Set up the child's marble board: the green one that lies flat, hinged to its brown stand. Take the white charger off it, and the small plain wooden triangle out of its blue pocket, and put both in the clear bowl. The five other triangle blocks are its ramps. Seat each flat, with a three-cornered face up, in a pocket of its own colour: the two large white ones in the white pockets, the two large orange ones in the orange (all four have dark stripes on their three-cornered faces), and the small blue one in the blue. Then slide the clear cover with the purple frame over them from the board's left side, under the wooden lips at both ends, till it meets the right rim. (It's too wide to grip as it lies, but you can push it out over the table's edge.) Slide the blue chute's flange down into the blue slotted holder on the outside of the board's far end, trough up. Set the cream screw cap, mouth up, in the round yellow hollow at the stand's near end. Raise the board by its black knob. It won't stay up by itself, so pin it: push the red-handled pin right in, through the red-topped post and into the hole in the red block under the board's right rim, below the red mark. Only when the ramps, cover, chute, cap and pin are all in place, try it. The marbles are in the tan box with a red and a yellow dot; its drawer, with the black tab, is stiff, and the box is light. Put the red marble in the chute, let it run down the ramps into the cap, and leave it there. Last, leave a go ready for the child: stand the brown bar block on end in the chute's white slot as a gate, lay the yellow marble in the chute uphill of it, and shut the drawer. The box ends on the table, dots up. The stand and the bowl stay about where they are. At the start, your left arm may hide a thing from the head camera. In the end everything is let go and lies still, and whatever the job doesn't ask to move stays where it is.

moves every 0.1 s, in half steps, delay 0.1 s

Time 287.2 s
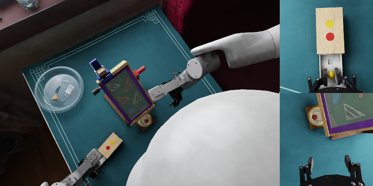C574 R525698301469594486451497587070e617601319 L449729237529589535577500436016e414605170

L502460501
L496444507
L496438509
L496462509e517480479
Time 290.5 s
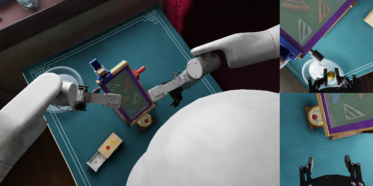C574 R525698301469594486451497587070e617601319 L448680299500598519488518402016e407598222

L507462559501530521490e529438568
L504460560503530521490
L507462555501530521490
L510464552499532520490
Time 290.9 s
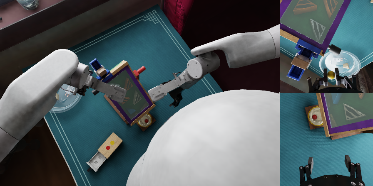C574 R525698301469594486451497587070e617601319 L450673311491598520463515408016e412588235

L513466546501532521490e546438547
L515468543501530521490e550432542
L515470534502530523490
L523476527501530521490
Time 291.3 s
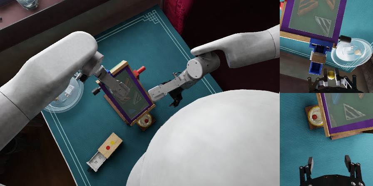C574 R525698301469594486451497587070e617601319 L454667319482596523441508420016e421578244

L529488519499530520490e546456529
L528496516501530521490e550454529
L512498508502518514490
L500510504500506504490
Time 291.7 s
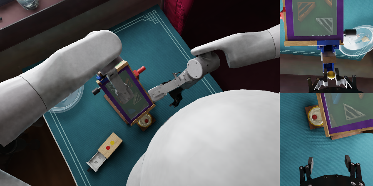C574 R525698301469594486451497587070e617601319 L460665323475593528425500434016e429571250

L494516508e516488508
L494518508e520486510
L489510508
L492510507501500503490
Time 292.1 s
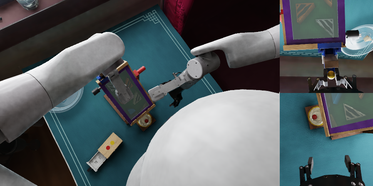C574 R525698301469594486451497587070e617601319 L460668324475593528424499435016e432569252

L493512505
L494516504
L496512505
L496506503e509492504
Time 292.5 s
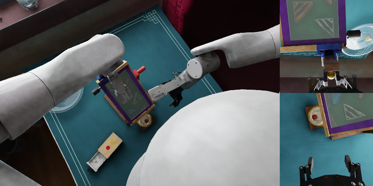C574 R525698301469594486451497587070e617601319 L459671325474592528424499435016e432570253

L496502503e508490502
L494496504
L496498503
L496498503
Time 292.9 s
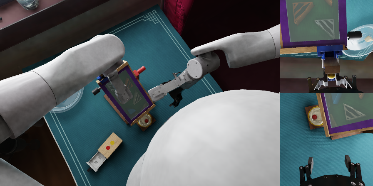C574 R525698301469594486451497587070e617601319 L459671325474592528424498435016e433570254

L496498503
L496498503
L496498503
L497498501
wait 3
L500498500500502500514
L500498500500502500514
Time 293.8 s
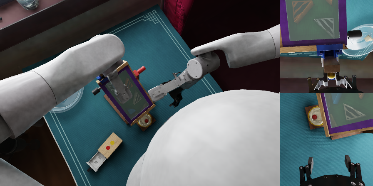C574 R525698301469594486451497587070e617601319 L458671325474592529424499435017e433569254

L498500499500500500511
hold
hold
hold
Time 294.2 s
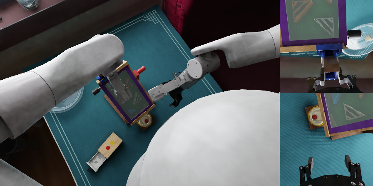C574 R525698301469594486451497587070e617601319 L458671325474592529424499436029e433569253

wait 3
L504486495
L509472491
L513448491
L514434489
L512440495
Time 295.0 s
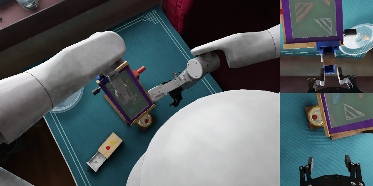C574 R525698301469594486451497587070e617601319 L460664323474592528424498435029e433566250

L502462477498494490500e498468468
L494476457495486482500e483474454
L482496446494480479500
L484518441493476474500
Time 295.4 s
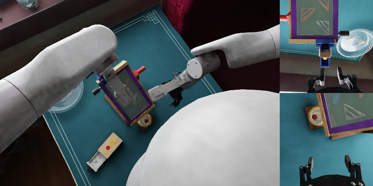C574 R525698301469594486451497587070e617601319 L460657317481595524428503430029e430561243

L484532437492476471500
L486536438492478471500
L492524463494486484500
L492524463494486484500
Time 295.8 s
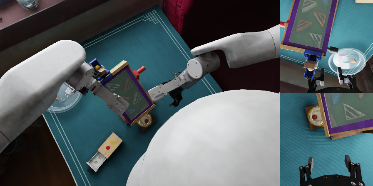C574 R525698301469594486451497587070e617601319 L457663305495598518442512420029e421566232

L491532446494482477500
L491524460494486484500
L493524461493486483500
Re507506495 L492532449492480476500
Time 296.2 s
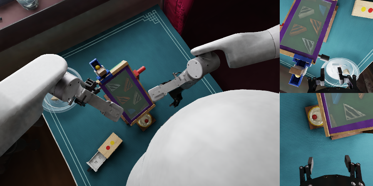C574 R525698301469594486451497587070e617601319 L455667297506599514452515413029e415570225

Re507506495 L493526461495486482500
L493526461495486482500e472550448
L490534448494480477500e467564431
L495526460495486482500
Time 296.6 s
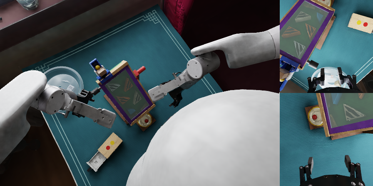C574 R525698301469594486451497587070e617602319 L453673288518598512466518408029e410578214

L494526462497486483500
L492534449495480478500
L492528458494484484500
L493526461497484483500e497552438
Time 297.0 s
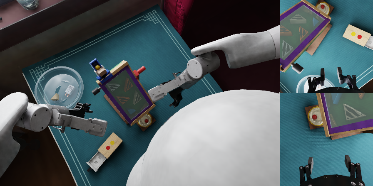C574 R525698301469594486451497587070e617602318 L451679279530595512480519404029e407587202

L491534451498480477500e500564418
L494528462497484483500
L492526463499484484500
L488534452499478479500
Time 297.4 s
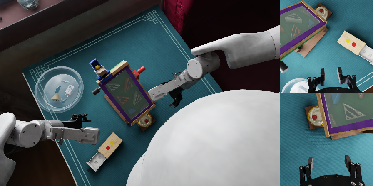C574 R525698301469594486451497587070e617602318 L450685270541590516495520402029e408596188

L491530460496482485500
L490530462499482484500
L488538452501478480500
L489532459498482486500
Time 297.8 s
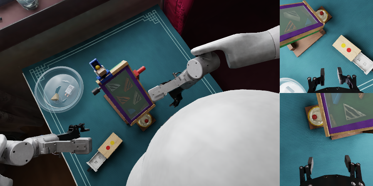C574 R525698301469594486451497587070e617602319 L448691263549584522509520402029e411601178

R482480487 L493524470499484488500
R464460473500496500500 L491526469500482487500
R453450468502488501500 L489532459499482484500
R467468482503492499500 L493522474501488489500
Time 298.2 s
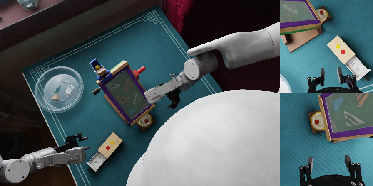C574 R521693297471594485450498587070e613601321 L446696255554579528523518404029e415604169

R461482479503492499500 L494522472500486491500
R449488464503490499500 L493528465502482487500
R440490455503486499500 L489534459501480485500e508488488
R462494468501490498500 L492522471498488490500e499484502
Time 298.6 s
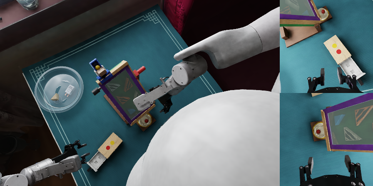C574 R512689292472595485446497584070e602600328 L444701250557574536535518408029e418605164

R463506471501492498500 L494526466496490489500
R450514465499492497500e411502523 L493530465500484487500
R443518452499488497500e394500521 L490534457500480487500
R461510474503490499500 L494522471500488491500
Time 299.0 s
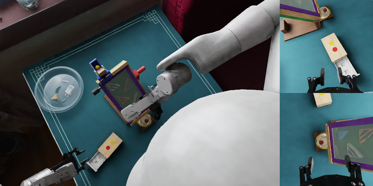C574 R503690285475595483441498581070e586602332 L443706244559568543546515412029e418603164

R463514471501490498500 L493524470498488490500
R452522466502490496500 L491528469500484487500
R444524455500488496500e399502497 L491536455498482486500
R465516467499492497500e428486496 L494524471500488491500
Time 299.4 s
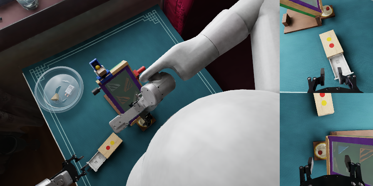C574 R494694278478596483436499577070e571604334 L441711238560563550556511418029e417603166

R464520478503492499500 L495524469498488490500
R454530471503492499500 L492528467500484487500
R449536459501490498500 L491538455498484486500
R468524469499494497500e437492483 L496526467498490490500
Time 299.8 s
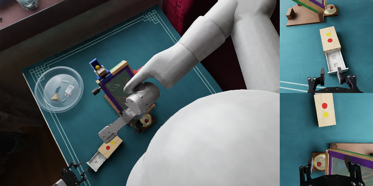C574 R485699273480596482432499573070e556605332 L439715232559557558566507425029e414605170

R472530475501494498500e443492481 L497526465498490490500e496524513
R464544482504492500500 L491530464502484487500e494538517
R463550471501492498500 L493538454498482486500
R478536476 L501530461496490489500
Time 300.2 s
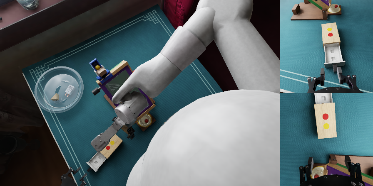C574 R477707267482597482428500569070e543607327 L437721225557551565575501434029e412611176

R482532482501496498500 L501512485
R484534488 L501506494
R487532485498496499500
R490526488 Le505500489
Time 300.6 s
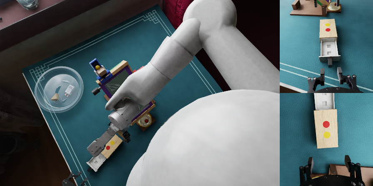C574 R474713264483597481426500567070e537611324 L437723223557550565576500435029e412614177

R490520493 Le506500487
R493516492
R495516493501498498500
R494516495e496522494
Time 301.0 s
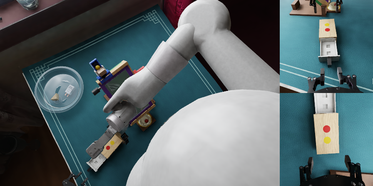C574 R472717263484597481426501567070e535614322 L438723223557550565576499435029e412614176

R494514495e500526496
R495514491
R495508496
R497502496
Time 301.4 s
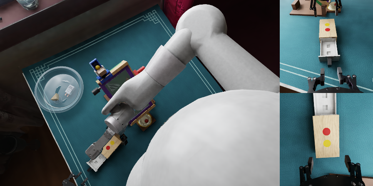C574 R471719262484597481425501567070e534617321 L438723223557550565576499435029e412614176

hold
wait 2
R496516494 L507508512
R495532488 L515516523
R495542487 L527518531
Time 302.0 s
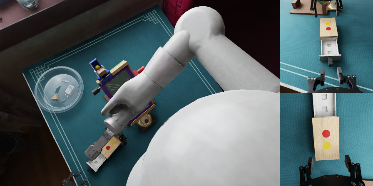C574 R470721261484597481425500567070e533618320 L438724224556551565576500435029e412615177

R495544488 L530520530
R497534492e503540488 L523514522
R501522494e510536494 L516508512
R504510493 L510504507
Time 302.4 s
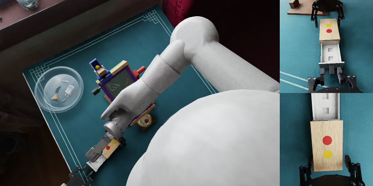C574 R469728259484597482425500566070e532624318 L442728229556551565576500435029e412618179

L507500504
R499500502500500500478 L504498502500502500471
R499500502502500501478 L504498502500502500471
R499500502502500501486 L503498504502500501484
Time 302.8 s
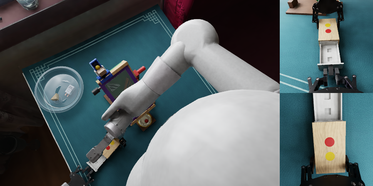C574 R469729259484597481425501566060e533626317 L443728229557551565576499434013e412618179

R499500502500500500491 L502498505503500499491
R499500502500500500491 L502498505501500498491
R499500502500500500491 L501498503500500500491
L514498518
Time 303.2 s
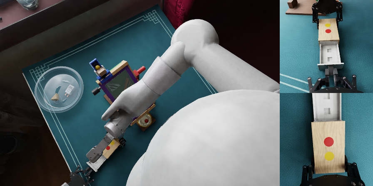C574 R469729259484597481425501566058e533626317 L443728229557551565575499434010e412618179

L524498532
L529498536
L531498537
Re511514501 L519498525
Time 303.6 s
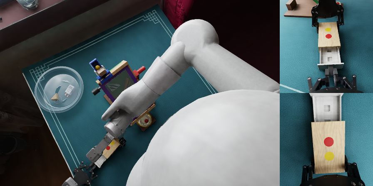C574 R469729259484597481425501566058e533626317 L447728234557551565576499434010e411618180

Re511516501 L516498521
L519498525
L521498526
L513498515
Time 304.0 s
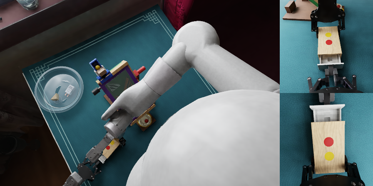C574 R469729259484597482425500566058e534628317 L450728238557551565576499435010e411618180

L511498514
L513498515
L512498517
L513498515
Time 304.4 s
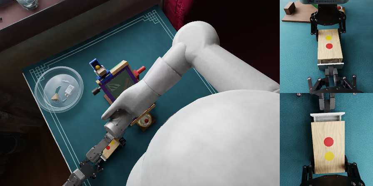C574 R469729259484597481425500566058e534628317 L452728241557551565576499435010e411619181

Re507512499 L514498516e504506495
Re509512500 L513498515
L507498508
L505498504
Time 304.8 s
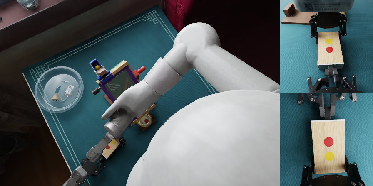C574 R469729259484597482425500566058e535629317 L454728243557551565576500434010e412619180

L505498504
L505498504
L505498504
L505498504
L505498504
L505498504
L507498508
L510498512
L510498512
L509498509
L509498509
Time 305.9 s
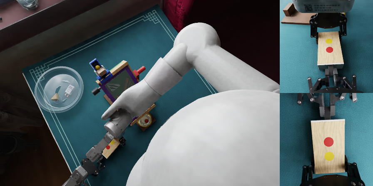C574 R469729259484597482425500567058e535629317 L454728243556551565576500435010e412619180

L509498509
R500500496 L509498509
R500500496 L509498509
L509498509
L509498509
R500500496500500500514 L509498509503500499520
R500500496500500500514 L509498509503500499520
R499498497500498500510 L506498505501502498516
L504498502
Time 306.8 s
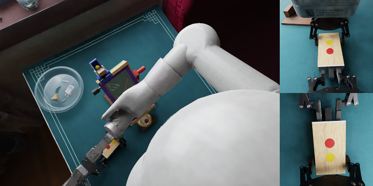C574 R469729259484597481425501566069e535630317 L455728244557551565576500435027e412620180

L501498503
R500500504 L500498504
R500500504 L500498504
L500498504
hold
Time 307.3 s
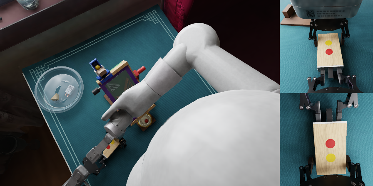C574 R469729259484597481425501566070e535629317 L455728244557550565575499434029e412620180

R501486503 L497488496
R501474503 L494478490
R500468504 L488474488500498500540
R499468506 L489472490500498500540
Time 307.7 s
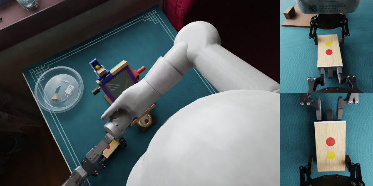C574 R470726259484597481425501566070e535628318 L454725243557550565575499434035e412617178

R507446517 L476450486500500500529
R516422526 L460430482500500500510
R522412546 L440420491
R529412559 L435414497
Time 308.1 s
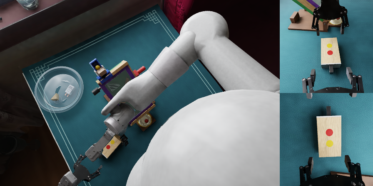C574 R473714262485597481425501566070e540621323 L448714239558550564575498434070e414607172

R532412567 L429414499
R533410565 L429414499
R517446542e534432517 L457450501
R502480519e509464504 L485486504
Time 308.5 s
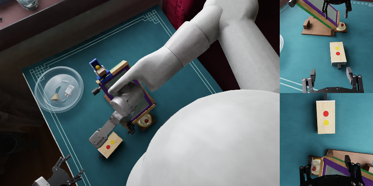C574 R479698273485597481425501566070e549608330 L436698239557550565575499434070e419597163

R502498505
hold
hold
hold
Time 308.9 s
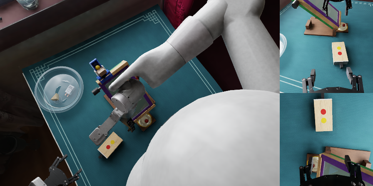C574 R479696274484597481425500566070e550604330 L434697239557550565576499434070e419597163

hold
hold
hold
hold
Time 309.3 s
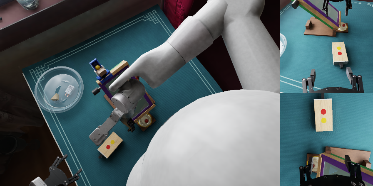C574 R479696274484597481425500566070e550604330 L435697239557550565576499434070e419597163

hold
hold
hold
hold
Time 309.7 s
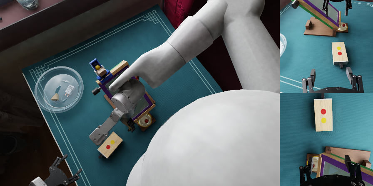C574 R479696274484597481425500566070e550604330 L435697239557550565576499434070e419597163

hold
hold
hold
hold
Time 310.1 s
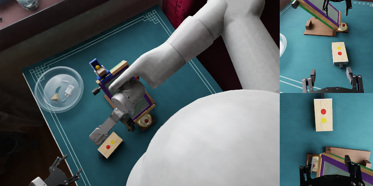C574 R479696274484597481425500566070e550604330 L435697239557550565576499434070e419597163

done
